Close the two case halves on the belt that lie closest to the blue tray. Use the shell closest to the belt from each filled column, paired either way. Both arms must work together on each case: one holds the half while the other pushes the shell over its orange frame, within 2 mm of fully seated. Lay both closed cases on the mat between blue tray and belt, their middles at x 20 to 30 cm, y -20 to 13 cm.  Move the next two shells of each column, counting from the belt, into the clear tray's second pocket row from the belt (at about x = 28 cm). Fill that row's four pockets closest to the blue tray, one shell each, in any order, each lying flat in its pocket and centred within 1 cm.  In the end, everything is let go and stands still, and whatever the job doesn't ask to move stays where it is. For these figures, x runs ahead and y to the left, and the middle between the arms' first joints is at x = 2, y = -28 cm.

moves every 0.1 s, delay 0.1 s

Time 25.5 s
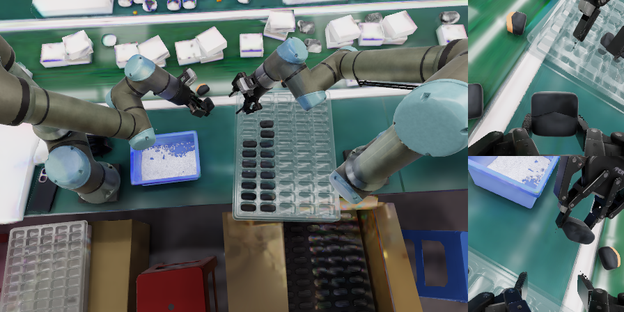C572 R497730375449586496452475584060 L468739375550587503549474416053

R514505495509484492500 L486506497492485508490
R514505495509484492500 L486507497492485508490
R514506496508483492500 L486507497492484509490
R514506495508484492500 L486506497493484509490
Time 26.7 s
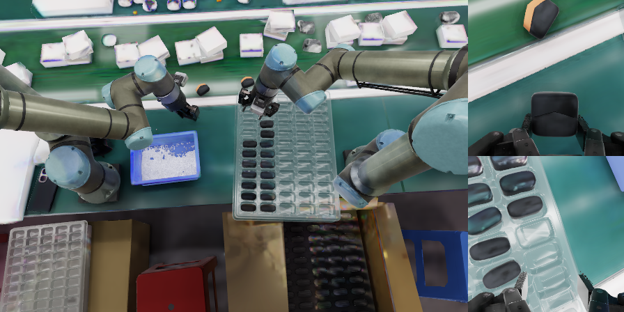C572 R513737369481598499406482529060 L453746370519598501593482469053

R513505496503483492500 L487509498497483509490
R512505496503482492500 L488510498497483509490
R511505496502482492500 L491514498498483509490
R511505496502482491500 L495515499498483509490
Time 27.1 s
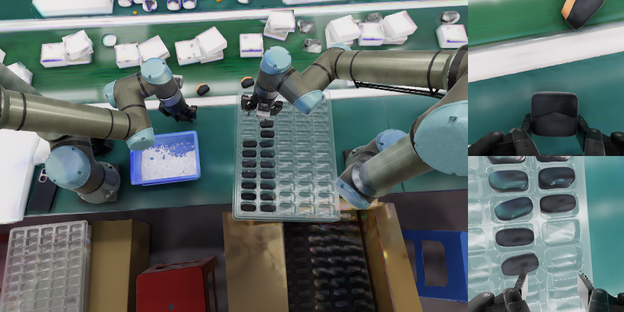C572 R517739368492600499401492507060 L448750369508600500599492491053

R510504497501485492500 L498513500499486507490
R509503497501488494500 L498510501499489506490
R507503497501494497500 L498509501500494503490
R507503497 L499509501500497502490
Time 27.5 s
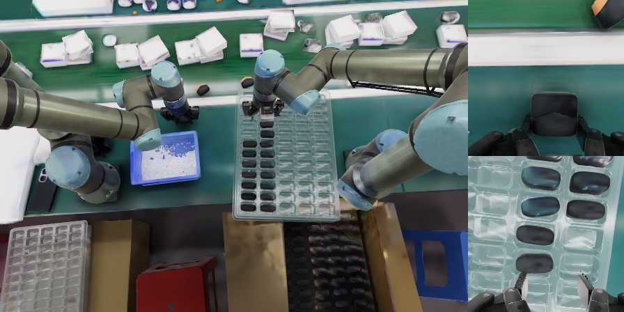C572 R520740367500600500400500491060 L448754369500600499600500506053

R506503497 L499508501
R506502498 L498506500
R505502499 L498504501501500501515
R505502499 L498503500500500501515
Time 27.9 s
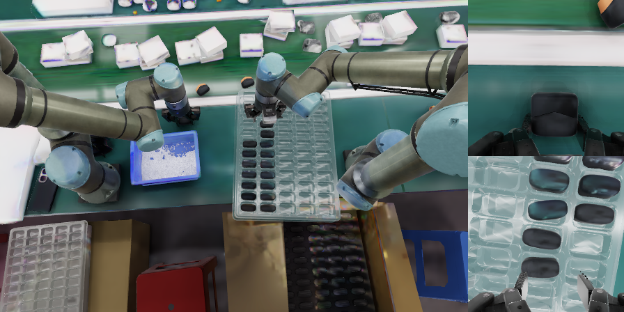C572 R522741366500600500400500491060 L448755369500600500600500506053

R505502499 L498500501500500500515
R505501499 L499498500500500500512
R504501499 L499493500
R503501499 L498490500
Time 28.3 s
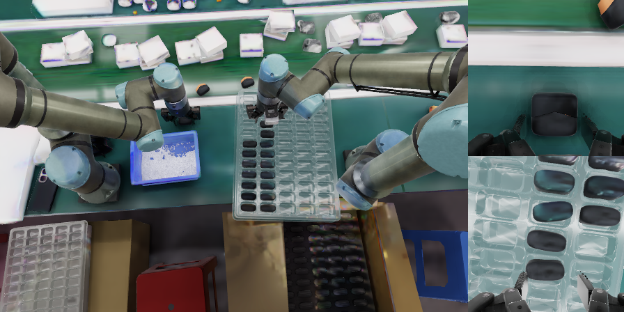C572 R524741365500600500400500491060 L448755369500600500600500506067

R503501500 L499487501
R503501500 L500488501
R502501500 L500489501
R502501499 L499490501
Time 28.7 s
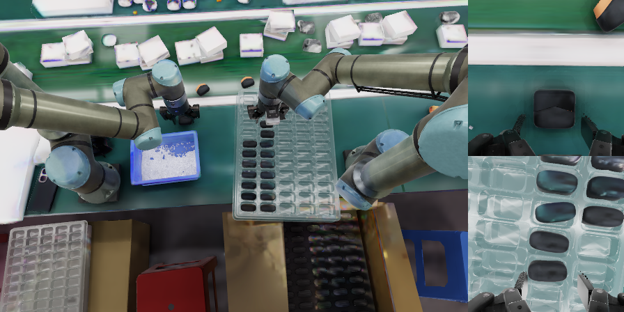C572 R525742365500600500400500491060 L448750369500600500600500506067

L499491501
R502500500 L499493501
R502500500 L499493501
L499494501
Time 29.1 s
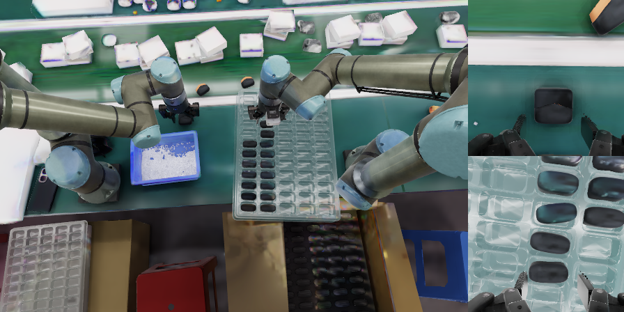C572 R525742365500600500400500491060 L448748369500600500600500506067

L499494501
L500495501
R501500500 L499495501
L499496501
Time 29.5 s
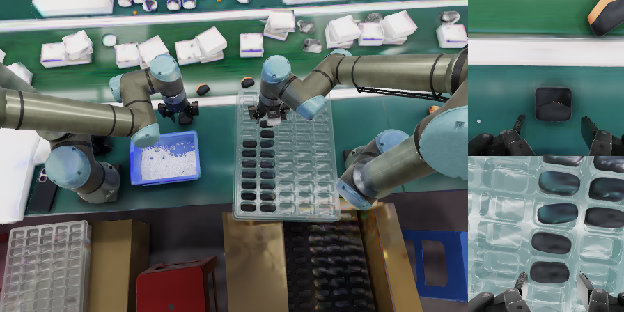C572 R525742365500600500400500491060 L448745369500600500600500506067

R501501500 L499497501
L500497501
R501501500 L499497501
L499497501
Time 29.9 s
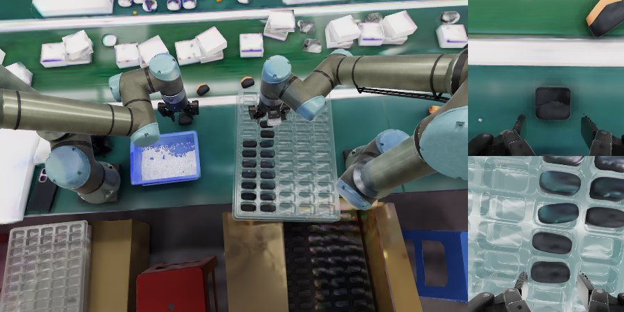C572 R525742365500600500400500491060 L448744369500600500600500506067

L499497501
R501500499 L499497501
L499498501
R501500499 L499499501500492500500
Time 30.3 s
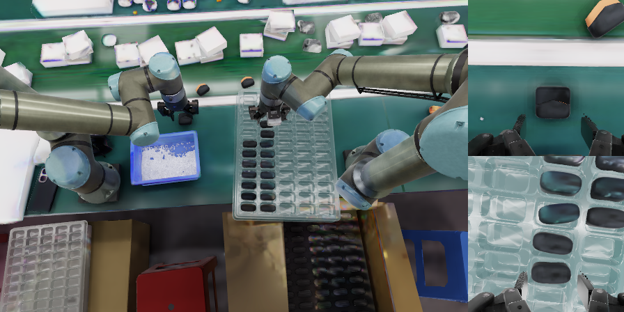C572 R526742365500600500400500491060 L448743369500600500600500507067

R502501500 L500500501500484500500
R503501499 L499500501500478500500
R503501499 L500500500500478500500
R502501499 L499500500500478500500
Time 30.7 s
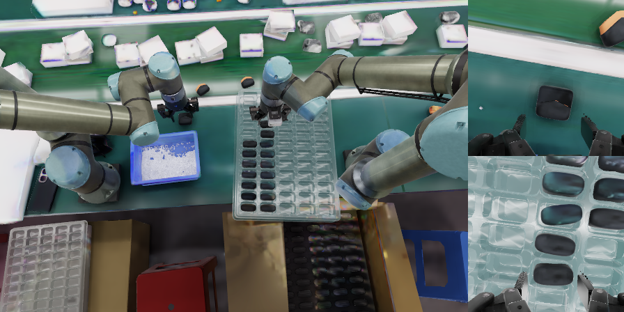C572 R527743364500600500400500491060 L448743369500600500596500529067

L499500500500480500500
L499500500500488500500
L499501500500496501500
hold
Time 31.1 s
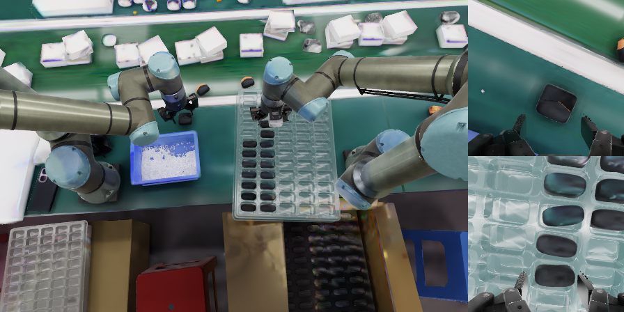C572 R527743364500600500400500491060 L448743369500600500589500545067

hold
hold
hold
L506499509500498500500
L521497533500493500500
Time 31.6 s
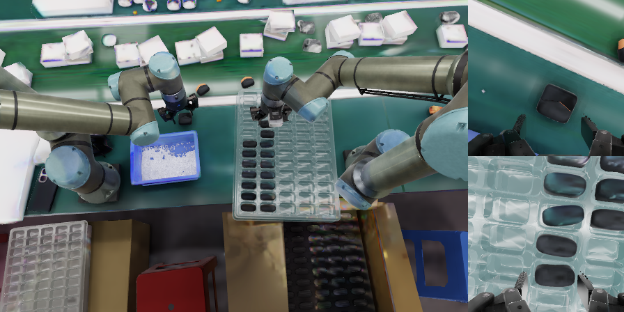C572 R527743364500600500400500491060 L448743370500600500589500545067

L537497563500487500500
L542502585500484500500
L534507587500484500500
L520508566500489500500
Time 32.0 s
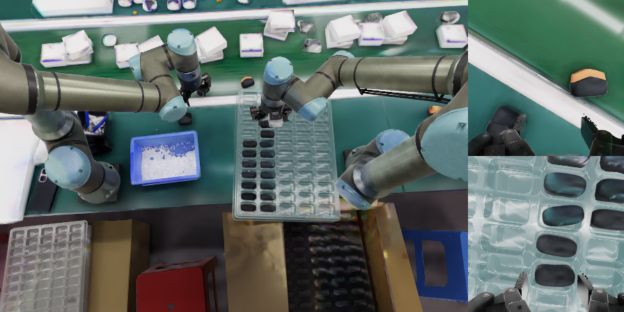C572 R527743364500600500400500491060 L463743396500600500580500560067

L507505532500495500500
L500502508
hold
hold
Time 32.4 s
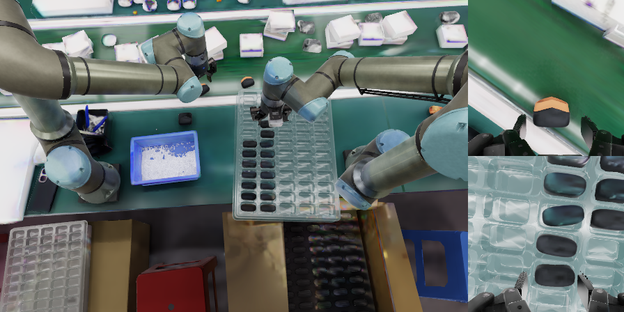C572 R527743364500600500400500491060 L465744404500600500577500564067

hold
R499501500 L501506498
R498502500500501500500 L502511496
R497502500500502500500 L503516495500501501500
R497502500500503500500 L503516495
R497505500 L502516497
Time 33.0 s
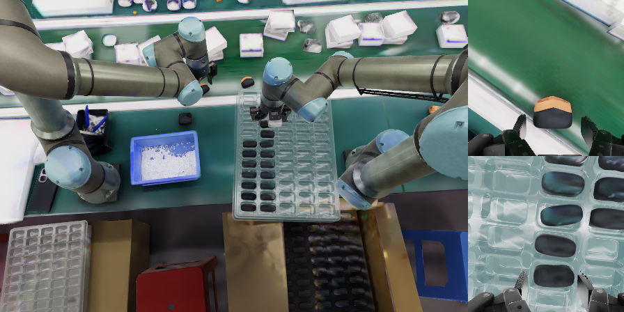C572 R526743364500600500400500493060 L466749403500600500577500563067

R498509500 L501516498
R499509500 L500513499
R500506499 L500510499
R500503499 L500505500
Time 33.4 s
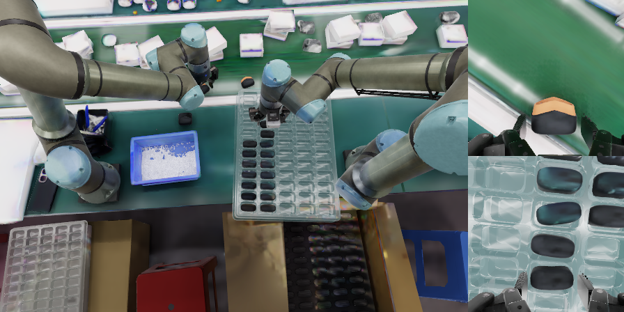C572 R526746364500600501400500494060 L466753403500600500578500563067

R501501499 L500503500
R500501500499500500460 L500502500499501500460
R500501500499500500460 L500502500500501500460
R500501500500500500460 L500501500500500500460
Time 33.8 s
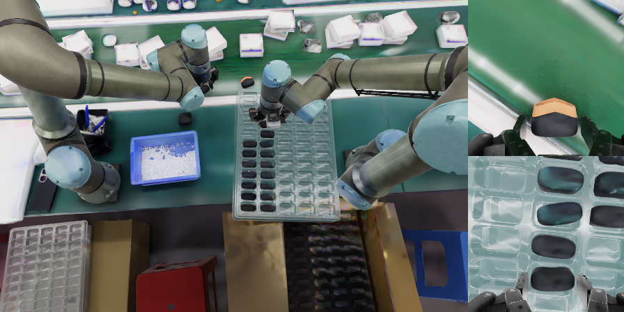C572 R526746364500600500400500494051 L466754403500600500578500562054

R500500500500500500460 L500501499500500500460
R500500500500500500460 L500500500500500500460
R500500500500500500460 L500500500500500500460
L499498500500500500460
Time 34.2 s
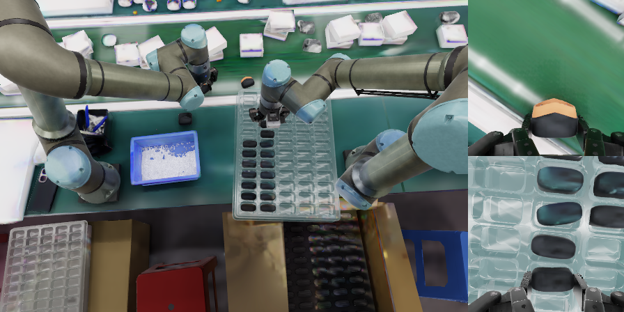C572 R526746364500600500400500494051 L465754403499600500578501562053

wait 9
R500497500 L500497500
R500494500 L500494500
R500490500 L500489500
R499487501 L501485500
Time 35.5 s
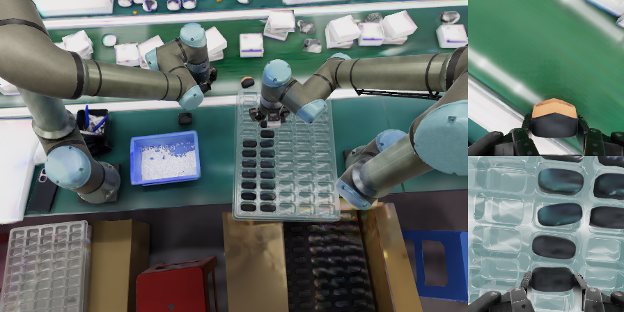C572 R526745364500600500400500494051 L465752403500600500578500562053

R499486501 L501483500
R499486501 L501483500
R499486501 L501483500
R499486501 L501483500
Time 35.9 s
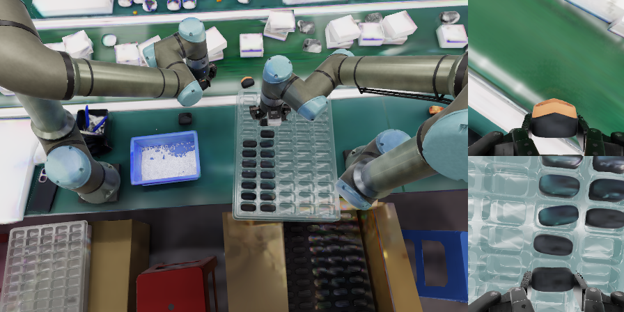C572 R526740364500600500400500494051 L465746403500600500578500562053

R499489501 L501487500
R499494501 L502493500
R499497501 L501498500
R499498501 L501499500
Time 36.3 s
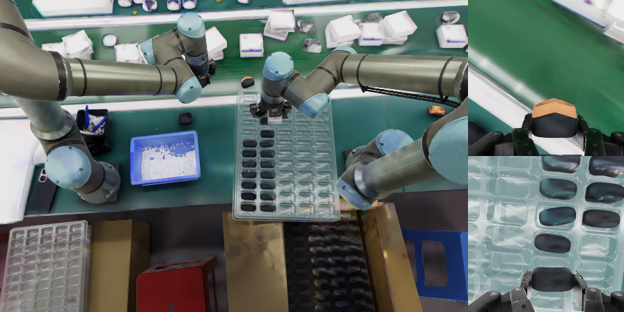C572 R526738364500600500400500494051 L465743403500600500578500562053

R499498501
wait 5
R497500501499503501490 L502500498500504498490
R494499502499506503490 L503500497500508497490
R490499504499511505490 L504500493500515495490
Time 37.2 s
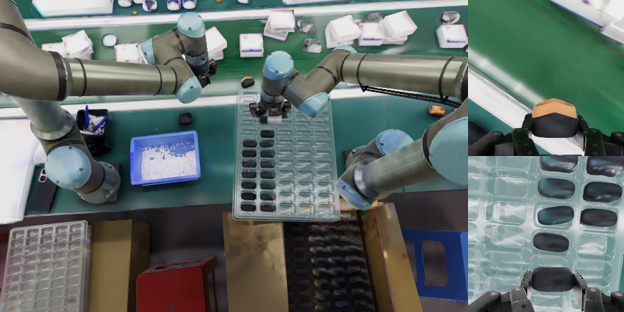C572 R525737365499600500400498497051 L466742402502600500581498559053

R488498505499513507490 L505500491501519494490
R487499505498515507490 L505501489502521492490
R486499504498515507490 L505501490502521492490
R486499505498515507490 L505501490503521492490
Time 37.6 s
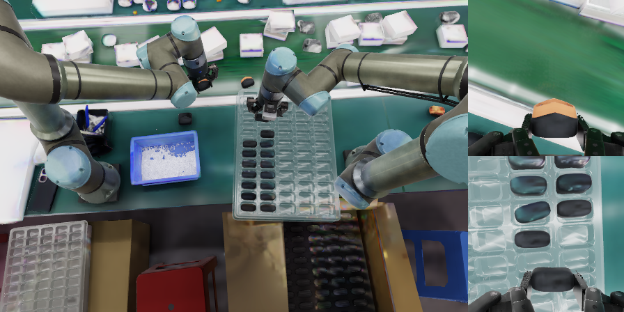C572 R520736367490599499402490515051 L468742399511599501592490537053

R486498505497515508490 L506500490503521493490
R487499505496515508490 L506500489504521493490
R487499504496515507490 L505500490504521493490
R487499505496515507490 L505501490505521493490
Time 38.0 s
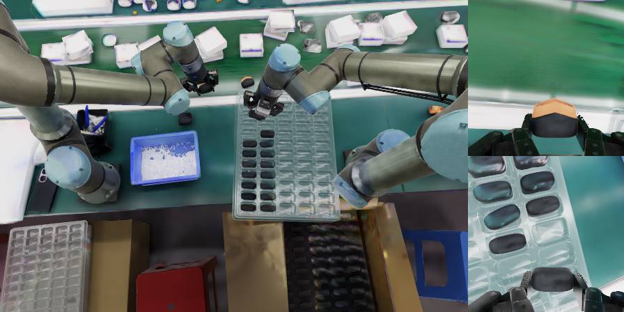C572 R515735369479598499408481534051 L470742396520598502597480511053

R487499505496515507490 L505501490505521493490
R487499505495515507490 L506500490506520493490
R487499504495515507490 L505500490506520493490
R486499505494515507490 L505500490507520493490
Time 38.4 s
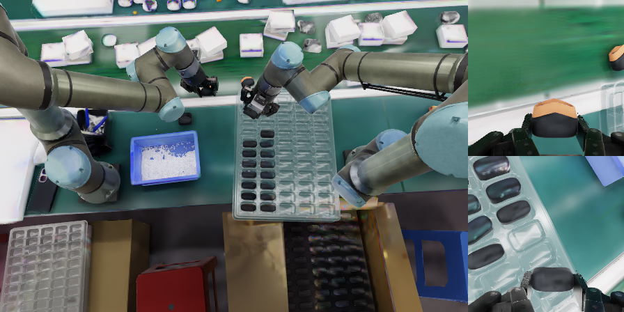C572 R509734371469595498420475554051 L472742392530595503594471480053

R486499505494514507490 L505501489507521493490
R487499505494514507490 L506500489507520493490
R487498505494514507490 L505500489508520493490
R487498504493514507490 L505500490508519493490
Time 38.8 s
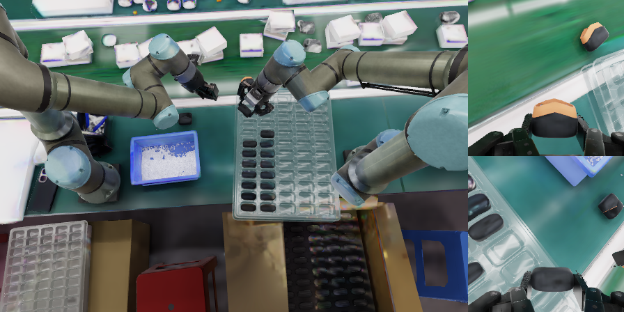C572 R505733373461592498431472567051 L474742389539592503584466458053

R486498505492514507490 L505500490509520493490
R487498505492514507490 L505500490509519494490
R487498505492514507490 L504500490510519494490
R488496504492513507490 L504499490510518494490
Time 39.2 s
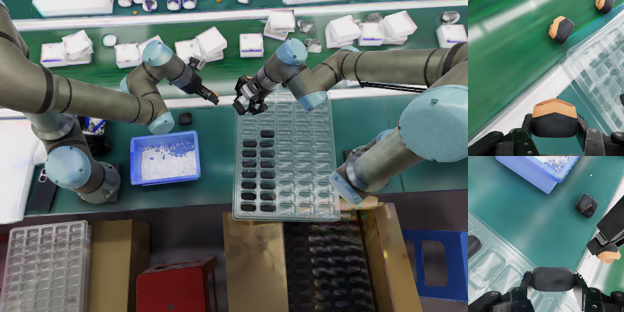C572 R500732375452588497447474581051 L476741386547588503568466435053

R488495504492513507490 L504498490511519493490
R489494504491512506490 L504497490511518494490
R490494504492512506490 L504497492511516494490
R493496503494508504490 L503498494507511496490
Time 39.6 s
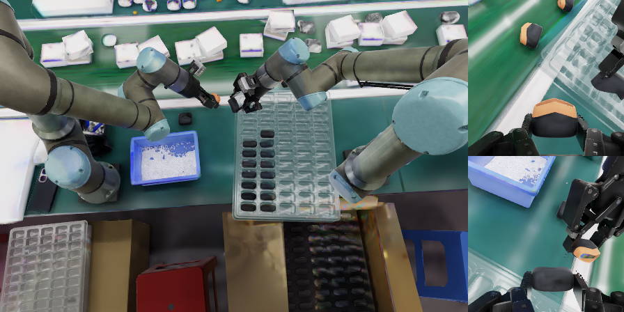C572 R495729376444583496463479590051 L478739383556583504548472417053

R493494502494509505490 L502497494508512496490
R492493502492510505490 L502495493510514495490
R491489504490512507490 L502494493513517494490
R492490503489512507490 L503494493513517494490
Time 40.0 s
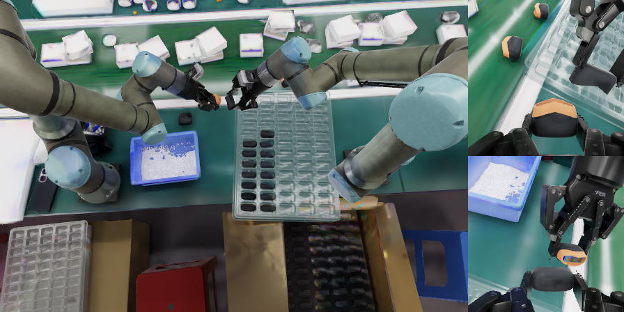C572 R492726377438579497476485596051 L479737381562578504531480407053

R492489503489512507490 L503493494514517494490
R492490502489512506490 L503493494514516494490
R493491502491509505490 L502494494512513495490
R495493502492507504490 L501496495510510496490
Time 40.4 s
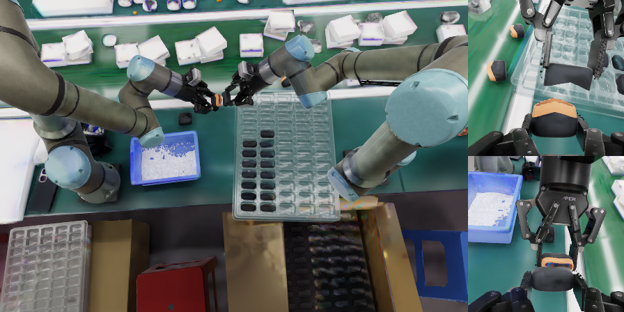C572 R489722378431572496492498600051 L480734379569572505510497401053

R498497501496504503490 L500499496505506498490
L499501498502503499490
L499502499
hold
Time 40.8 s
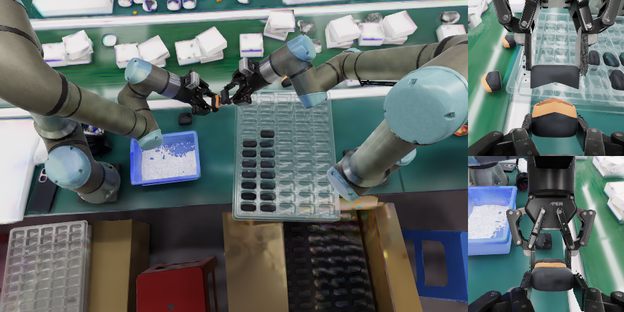C572 R489721379429571496494499600051 L480733379571571504506500400053

L499502499
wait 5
R498503500
R496506500499500501490
R495507499
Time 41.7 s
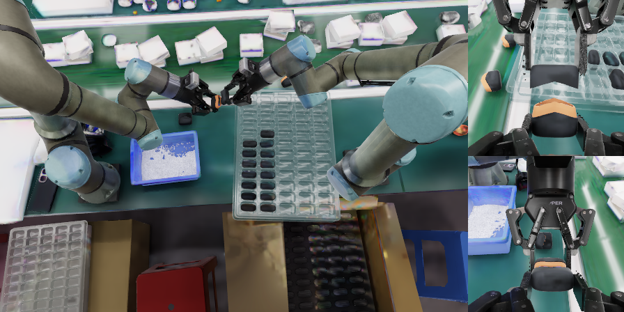C572 R488722379429570496495500600051 L480734378571571504506500400053

R495505499
R496505499
R496504500
R496503500
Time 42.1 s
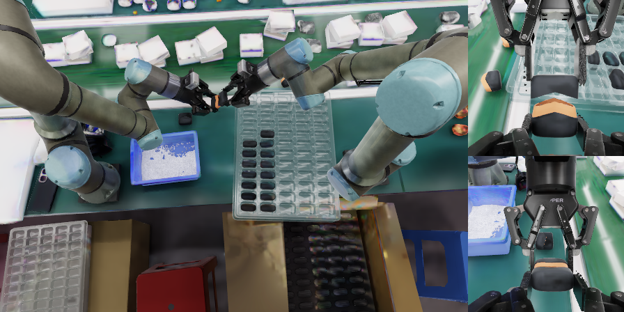C572 R487724379429570495494501600051 L480734378571571504506500400053

R496502500
R497502500
R497502500
R497502500
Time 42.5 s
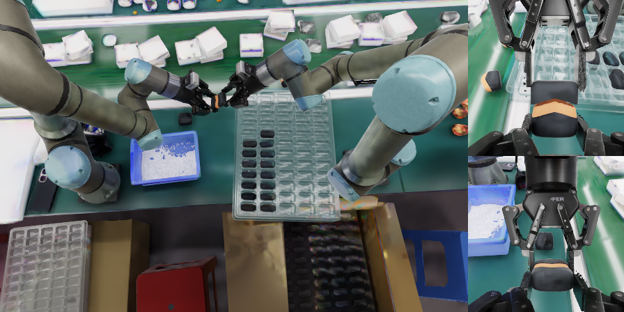C572 R486725379429570495494501600051 L480734378571571504506500400053

R497501500
R497501500
R497501500
R497502500
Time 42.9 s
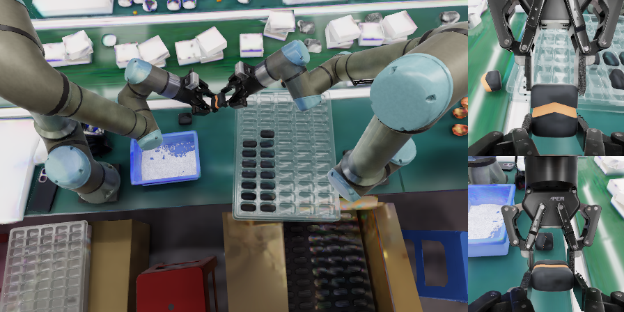C572 R485726378429570495494501600051 L480734378571571504506500400053

R497501500
R498501500
R498501500
R498502500
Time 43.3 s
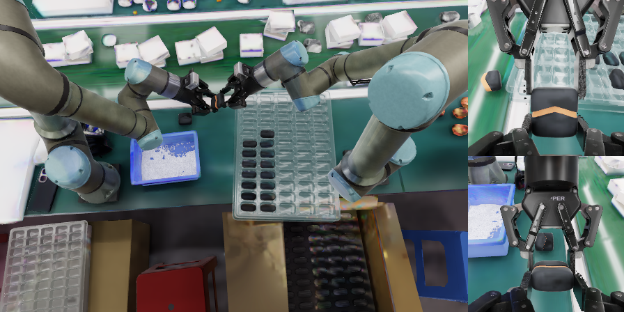C572 R484726378429570495494501600051 L480734378571571504506500400053

R497502500
R497502500
R497502500
R498502500
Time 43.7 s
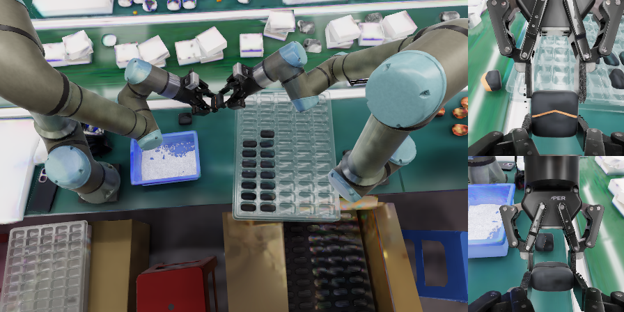C572 R483727378429570495494501600051 L480734378571571504506500400053

R498501500
hold
hold
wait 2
R500500500500500500514
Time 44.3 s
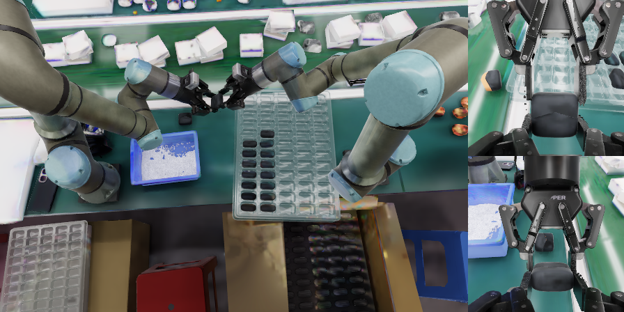C572 R483727378429570495494501600051 L480734378571571504506500400053

R500500500500500500510
R500499500500500500510
hold
R505497499502498498500 L499501500503503502490
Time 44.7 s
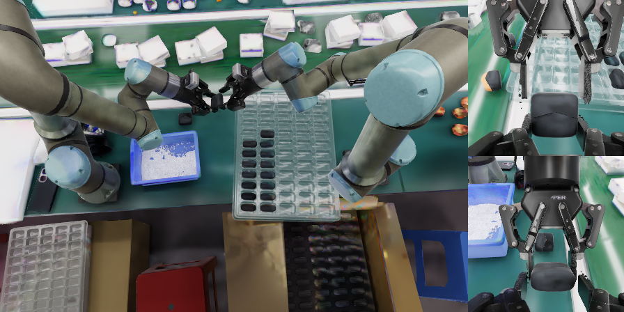C572 R483728378429570495494501600060 L480734378570571504505500400053

R509494497505495497500 L498503500505506505490
R512496494510491494500 L495506500509510508490
R512500491512489493500 L494507501511513510490
R511504488512487491500 L492508501513515511490
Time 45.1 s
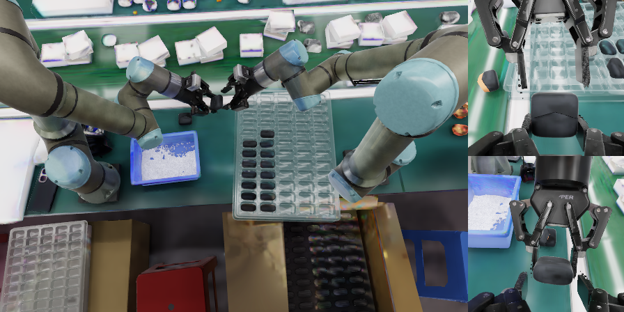C572 R487727376434575496485492599060 L478736378565576503494510401053

R510504488512486492500 L493508501512516511490
R509505488511485491500 L492509501511516511490
R508505489511485492500 L493509501511516511490
R508505489511485491500 L492508501511517511490
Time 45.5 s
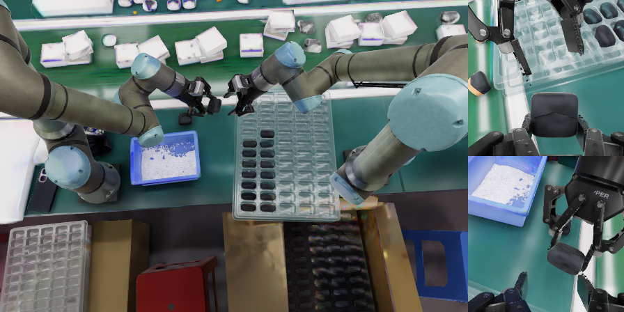C572 R490729372444583496466481592060 L476739378554584503472521407053

R508506488511485492500 L493508500510517511490
R509505488510485491500 L493508501509518511490
R509505488509485492500 L493508501508517510490
R508504488509484491500 L492508501508518510490
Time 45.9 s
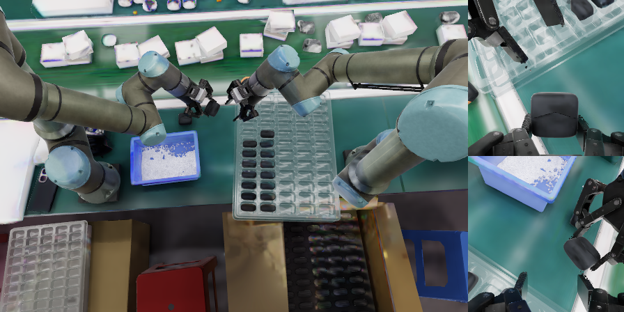C572 R494731368454589497447475581060 L473742378543590502448527419053

R508505488509484492500 L492508500507518510490
R508505488508484491500 L493508500507519511490
R509506488507484491500 L493508501506519511490
R509505488507483491500 L493509501506519511490
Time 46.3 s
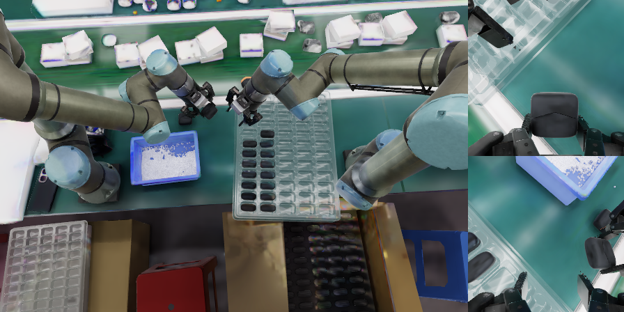C572 R497734363465594498429475566060 L471745378531595501427525436053

R509505489506483491500 L493509501505519510490
R508505489506483491500 L493511500505520510490
R508505488505483491500 L494510501504520511490
R509506487505482491500 L495511501503520511490
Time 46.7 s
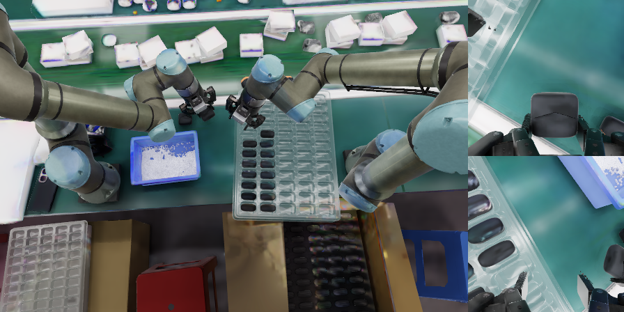C572 R500736359477597498414480547060 L468748378519598501411518458053

R509506488504482491500 L496511501502519511490
R508506489504482491500 L497512500502520510490
R508506489503483491500 L498511500501520510490
R508505490503483491500 L498509501501517509490
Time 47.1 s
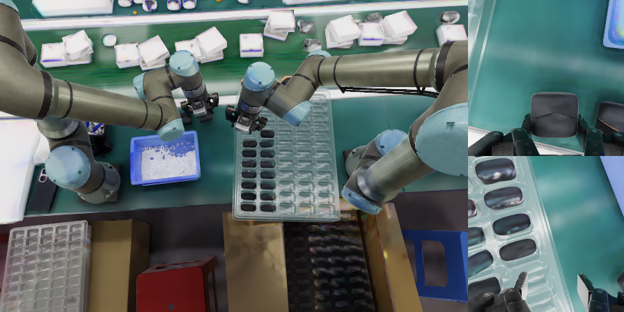C572 R503738354489599499404489525060 L467752378506600500402506483053

R507504491502483491500 L498508501500513507490
R506504492502485492500 L499508501500507504490
R505504492501488494500 L499509500500503502490
R505504493500493497500 L499507500
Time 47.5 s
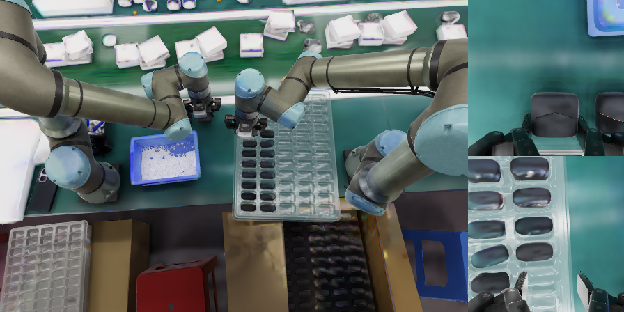C572 R506740351499600500400499506060 L467755378500600499400500494053

R504503493500497499500 L499505500
R504503494 L499504501500500500515
R504502494 L498503501500500500515
R504501496 L498501500500500501515
